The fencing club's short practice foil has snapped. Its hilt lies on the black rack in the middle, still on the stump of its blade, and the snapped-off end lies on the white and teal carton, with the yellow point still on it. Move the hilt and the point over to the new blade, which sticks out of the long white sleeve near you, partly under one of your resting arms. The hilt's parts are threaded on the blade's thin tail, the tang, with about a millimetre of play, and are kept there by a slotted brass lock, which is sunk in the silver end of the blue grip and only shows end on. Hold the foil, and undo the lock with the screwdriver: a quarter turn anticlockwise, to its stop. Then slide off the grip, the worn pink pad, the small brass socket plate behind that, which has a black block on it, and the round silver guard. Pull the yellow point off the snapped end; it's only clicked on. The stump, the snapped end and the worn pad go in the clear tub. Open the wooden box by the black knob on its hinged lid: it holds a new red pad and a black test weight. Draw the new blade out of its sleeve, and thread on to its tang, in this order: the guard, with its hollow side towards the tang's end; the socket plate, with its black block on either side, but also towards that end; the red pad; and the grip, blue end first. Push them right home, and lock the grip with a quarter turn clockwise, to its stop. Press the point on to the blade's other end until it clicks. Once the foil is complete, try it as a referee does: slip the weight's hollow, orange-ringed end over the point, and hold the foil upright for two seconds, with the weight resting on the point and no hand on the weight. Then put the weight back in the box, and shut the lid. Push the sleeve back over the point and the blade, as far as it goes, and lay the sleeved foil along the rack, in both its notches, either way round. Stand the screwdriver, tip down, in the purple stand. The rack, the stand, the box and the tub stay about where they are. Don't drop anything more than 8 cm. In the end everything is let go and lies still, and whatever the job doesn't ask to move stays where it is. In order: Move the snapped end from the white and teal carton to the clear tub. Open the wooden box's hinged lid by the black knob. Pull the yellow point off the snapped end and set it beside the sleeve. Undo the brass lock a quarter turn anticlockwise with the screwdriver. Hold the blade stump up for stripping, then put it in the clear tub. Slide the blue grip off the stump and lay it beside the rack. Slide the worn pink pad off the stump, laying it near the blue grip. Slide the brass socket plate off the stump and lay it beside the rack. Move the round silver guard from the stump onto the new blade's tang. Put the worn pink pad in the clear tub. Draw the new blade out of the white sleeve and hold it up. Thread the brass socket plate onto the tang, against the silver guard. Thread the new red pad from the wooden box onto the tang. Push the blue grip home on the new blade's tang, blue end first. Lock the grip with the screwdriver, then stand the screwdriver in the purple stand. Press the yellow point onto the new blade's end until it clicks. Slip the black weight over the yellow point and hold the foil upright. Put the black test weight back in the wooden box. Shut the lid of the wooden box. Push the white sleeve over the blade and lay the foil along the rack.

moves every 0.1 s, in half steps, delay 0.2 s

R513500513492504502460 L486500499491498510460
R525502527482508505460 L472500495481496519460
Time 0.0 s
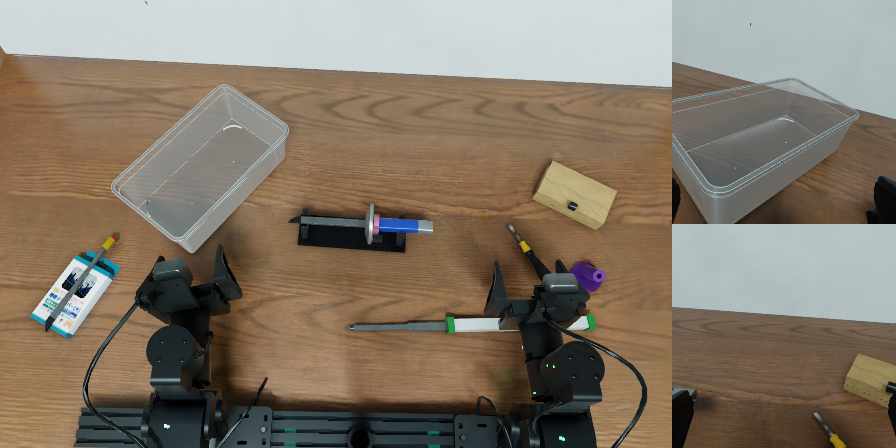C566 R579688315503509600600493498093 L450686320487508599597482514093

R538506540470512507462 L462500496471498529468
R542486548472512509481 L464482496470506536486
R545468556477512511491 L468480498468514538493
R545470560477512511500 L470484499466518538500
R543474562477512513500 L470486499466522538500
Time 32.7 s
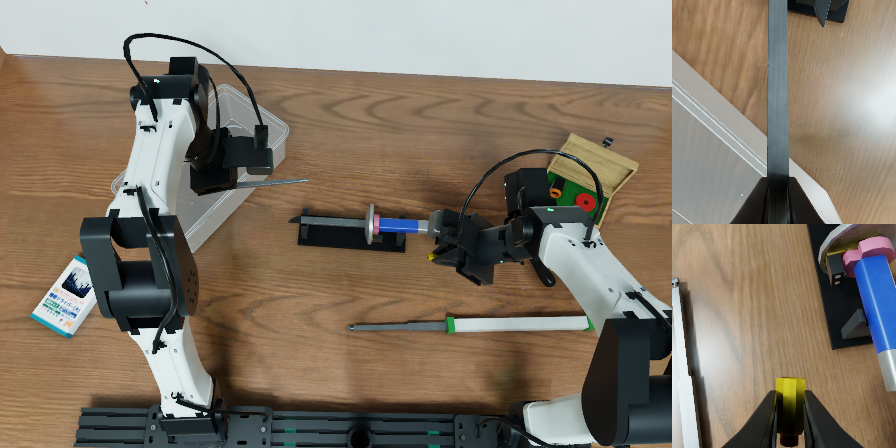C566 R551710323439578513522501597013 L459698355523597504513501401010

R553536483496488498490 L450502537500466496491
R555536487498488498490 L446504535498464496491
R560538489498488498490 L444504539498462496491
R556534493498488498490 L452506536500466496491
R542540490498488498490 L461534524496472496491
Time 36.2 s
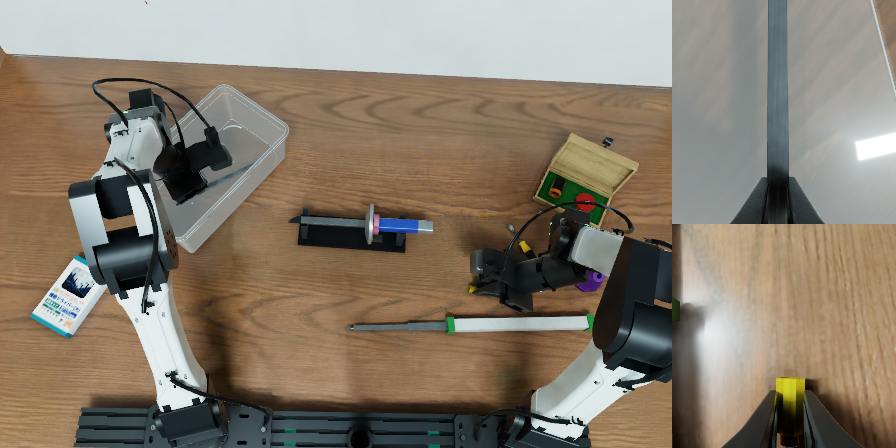C566 R573734316439579505513504599013 L438729368522597512551499414010

R500498500500500502520 L500500500500500502521
R500498502502500500515 L498500500500500500515
hold
hold
hold
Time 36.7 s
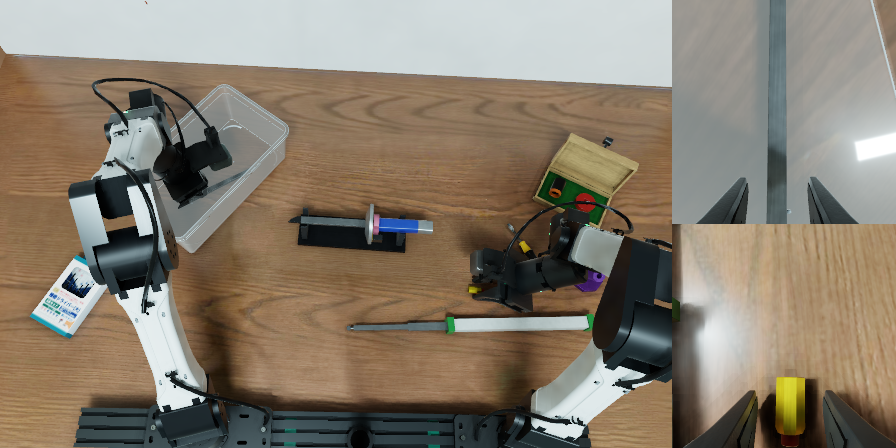C566 R573734316439579505513504599032 L438729368522597512551499414029

R503468512506500500500 L498462508506500502500
R505438524512500497500 L495426518510500503500
R517406525514508499514 L495382518512500503500
R532384534522516499514 L491340528518500505500
R528412531518514499507 L492362530522500507500
R527450521516520503500 L497370530524502507500
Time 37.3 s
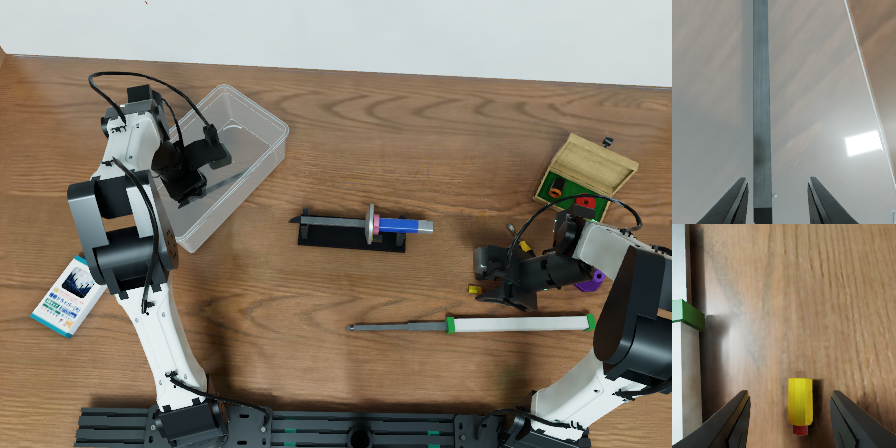C566 R573727315439579505514505599042 L439724366524597508551495414029

R528476509510524507500 L509380516516504503500
R532484496508530510500 L513376511514504503500
R518484495506522508500 L511394519518504503500
R518484499506522508500 L536426506518512499510
R524482505510526509500 L562450489514518493510
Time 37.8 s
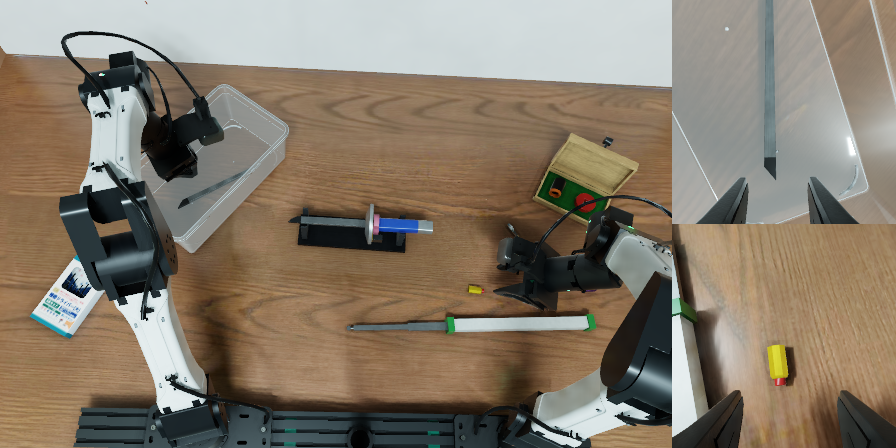C566 R580721316440578518529500596045 L439706368523597511551497414029

R532482504510530509500 L585460472509524488506
R522482503508524508500 L569464477509522490500
R522480505510524507500 L569468481513524489500
R526482505510526509500 L573470480515526487500
R534482504512530509500 L589470474515530485500
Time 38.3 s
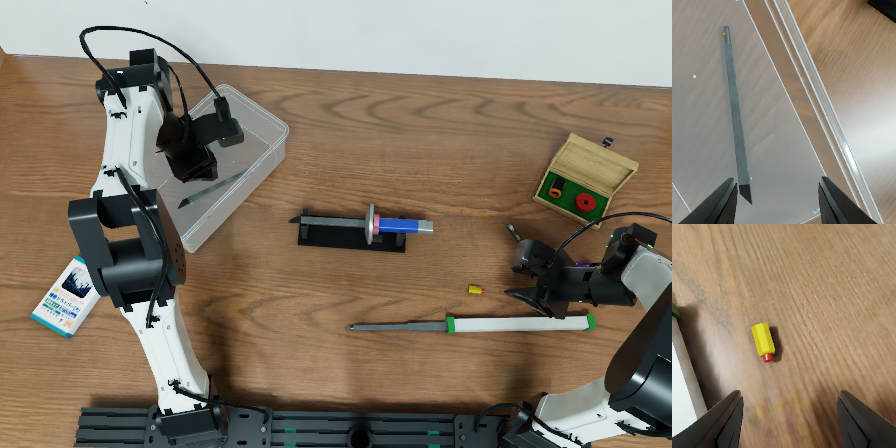C566 R585721316441575530544499590045 L450702364529595509543495410039

R522482503510522507500 L569468483513524487500
R522480503510524509500 L569468481513524487500
R526480505510526509500 L573472480515524487500
R534480504510532509500 L587474474515528485500
R522480503508522508500 L569470481513522487500
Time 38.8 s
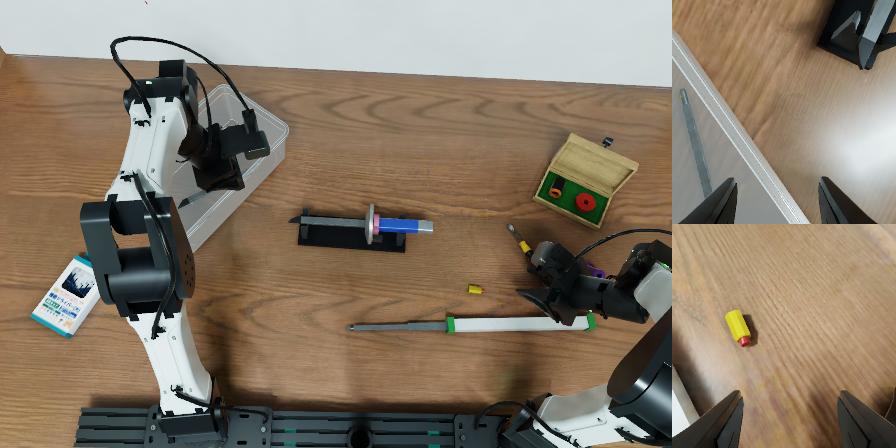C566 R591721316444571543558497581045 L463703360538592507530495405039

R520480503508524510500 L569468479513522485500
R526482505510526509500 L573470478513524485500
R534482502512530509500 L587472472513528483500
R522480503510522509500 L569472481513524485500
R522480503508524510500 L567472479513522485500
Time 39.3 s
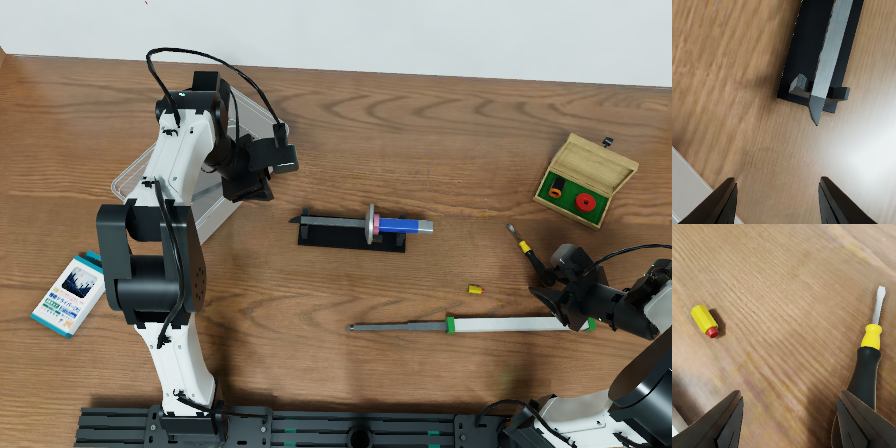C566 R598720316451567555572496569045 L477704355546589503516495401039

R526480505510526509500 L573474478515524483500
R534482502510530509500 L587476472515528483500
R522482501508522510500 L569474477513522485500
R512494507507520512500 L553488481509516488500
R509502516506518510500 L541498488509512490500
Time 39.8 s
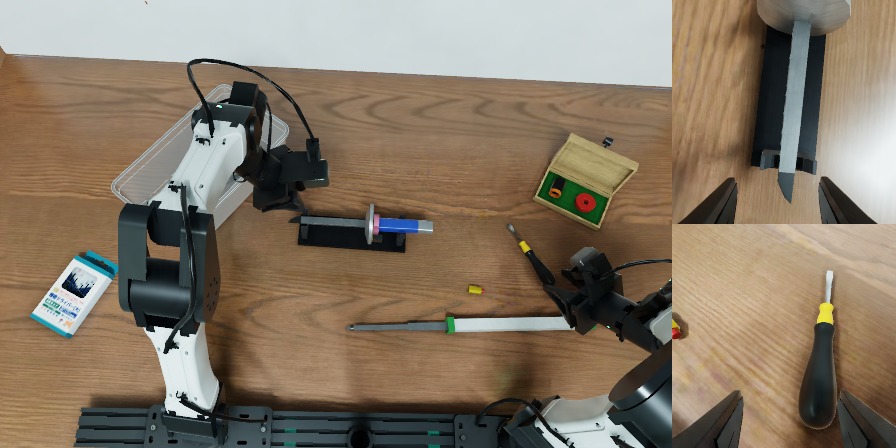C566 R604720317459563565583496556045 L492705350553585498501497400039

R505510514505520514500 L539504488508512492500
R498512510503518516500 L537504486506512492500
R494514506499514518500 L530504491504510494500
R492514506499510516500 L522508493502506496500
R490514508499506512500 L516510497502504496500
